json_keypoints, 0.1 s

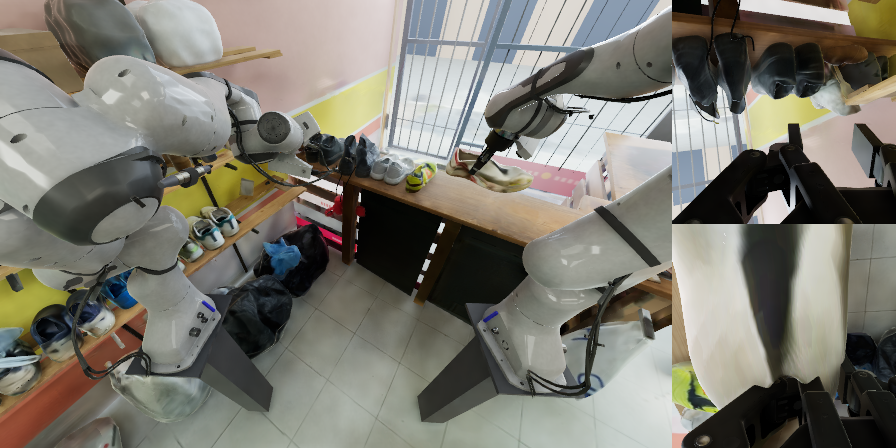R 505 -476 233, 22 16 -96, -80 60 -8, 19. L 498 166 329, 85 0 -53, 11 98 19, 44. Camera -313 -2 716, 72 5 -69, 5 -100 -2
{"right": {"points": [478.3, -494.8, 348.1, 520.1, -487.1, 234.3, 489.4, -463.9, 231.1]}, "left": {"points": [396.0, 165.8, 392.4, 501.6, 197.3, 335.1, 494.3, 134.8, 323.2]}}

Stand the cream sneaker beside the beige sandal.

{"right": {"points": [469.8, -425.7, 368.2, 496.8, -407.3, 252.3, 477.4, -401.6, 250.4]}, "left": {"points": [394.6, 104.0, 416.2, 500.6, 106.3, 351.4, 475.5, 48.0, 340.3]}}
